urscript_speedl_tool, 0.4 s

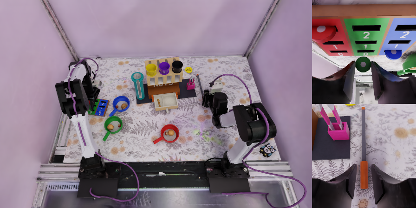R 268 904 579, -10 35 93, 100 3 9, 29. L -395 918 522, -3 96 -27, 99 -1 -16, 29. Camera 967, -2 86 50, 100 2 0

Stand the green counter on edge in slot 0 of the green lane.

speedl(in_tool([0.000, 0.000, 0.000, 0.00, 0.00, 0.00]), a=5) # right
rq_move(168) # right
speedl(in_tool([0.009, 0.001, 0.030, -0.01, 0.01, -0.02]), a=5) # left
rq_move(255) # left
